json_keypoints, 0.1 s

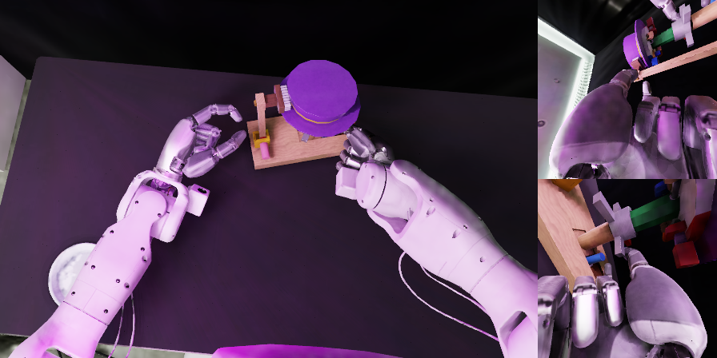R 599 -44 79, 57 79 -21, -15 36 92, 35, tips -49 -73 200, -45 -117 200, -24 -78 97, -4 -79 90, 16 -86 80. L 530 134 189, 33 -94 8, 93 31 -17, 21, tips -42 85 193, -41 113 193, -24 82 99, -5 83 92, 16 87 82. Camera 238 50 953, 26 3 -97, 11 -99 0
{"right": {"points": [530.0, -138.9, 104.4, 602.8, -53.7, 53.3, 594.5, -34.0, 104.2], "thumb": [-49.0, -73.1, 199.5], "index": [-45.0, -117.5, 199.7], "middle": [-24.5, -78.1, 96.7], "ring": [-3.5, -79.3, 90.3], "little": [15.7, -86.0, 80.0]}, "left": {"points": [490.1, 246.7, 178.7, 548.8, 140.3, 185.3, 510.6, 127.5, 192.1], "thumb": [-42.2, 84.7, 192.9], "index": [-41.4, 113.3, 192.9], "middle": [-24.3, 81.6, 99.0], "ring": [-4.6, 82.7, 92.3], "little": [15.7, 87.2, 81.8]}}

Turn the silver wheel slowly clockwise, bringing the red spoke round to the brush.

{"right": {"points": [524.9, -140.9, 104.4, 597.8, -56.1, 52.4, 589.3, -35.7, 105.2], "thumb": [-48.9, -73.4, 199.5], "index": [-44.8, -117.1, 199.6]}, "left": {"points": [490.2, 246.8, 178.7, 549.9, 140.7, 185.1, 509.7, 127.2, 192.3], "thumb": [-42.0, 85.5, 192.6], "index": [-41.3, 113.2, 192.8], "middle": [-24.4, 81.7, 98.9], "ring": [-4.7, 82.8, 92.3]}}
